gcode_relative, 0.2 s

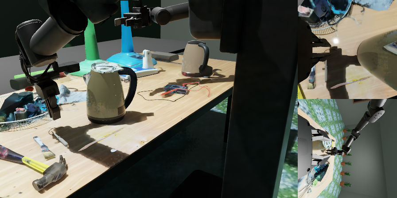R 373 25 349, -18 98 -9, 98 18 1, 49. L 355 420 61, -4 -15 -99, -96 27 0, 21. Camera -443 951 436, 55 -76 -33, -81 -59 0

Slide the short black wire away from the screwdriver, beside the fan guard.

T1 G91 G1 X0.0 Y0.0 Z0.0 A0.0 B0.0 C0.0 S50.0
T2 G91 G1 X0.3 Y-0.4 Z-0.1 A0.0 B0.0 C0.0 S19.6
